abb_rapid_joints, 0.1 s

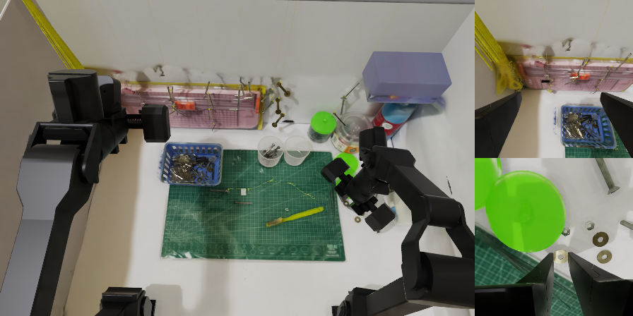R joints -7 99 55 -46 0 45, 275 -261 16, -1 1 -100, -79 -62 0, 13. L joints 0 70 73 -43 -1 -1, 352 233 291, 77 2 -64, 2 -100 0, 86. Camera 24 14 790, 43 1 -90, 3 -100 0
T_ROB_R: MoveAbsJ [-7.0,99.3,55.0,-46.3,-0.4,44.9], vmax, fine, tool0;
T_ROB_R: g_MoveTo 13.2;
T_ROB_L: MoveAbsJ [0.1,69.7,72.9,-43.3,-1.0,-0.8], vmax, fine, tool0;
T_ROB_L: g_MoveTo 86.0;

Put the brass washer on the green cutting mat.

T_ROB_R: MoveAbsJ [-6.9,97.9,56.6,-49.1,-0.5,44.9], vmax, fine, tool0;
T_ROB_R: g_MoveTo 9.8;
